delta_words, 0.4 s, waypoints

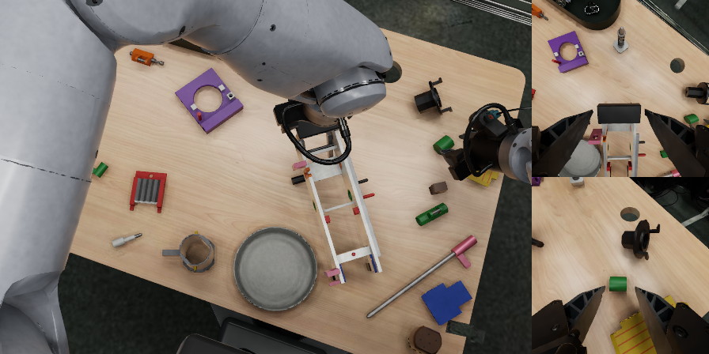R 329 902 329, -29 86 41, 80 -1 60, 44. L 80 792 328, -4 99 16, 96 -1 29, 77. Camera 937, 0 96 29, 100 0 0

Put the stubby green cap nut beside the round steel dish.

R left 8 down 16 away 5 tipaway 0 close 1 L left 29 up 15 away 18 tipaway 2 close 38
